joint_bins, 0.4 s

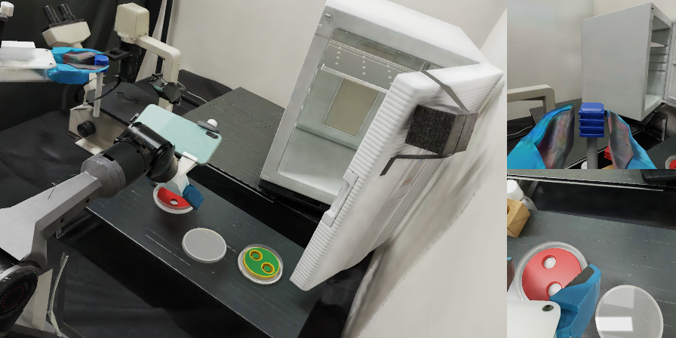R joints 2 62 -59 8 49 128, 347 -248 208, 68 4 -73, 6 -100 0, 90. L joints -33 64 -48 -6 -17 145, 382 2 390, 79 -60 11, -60 -80 0, 24. Camera -268 -525 775, 81 18 -56, 39 -87 29

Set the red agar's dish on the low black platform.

138 133 131 142 123 110 160 128 128 128 128 128 128 35
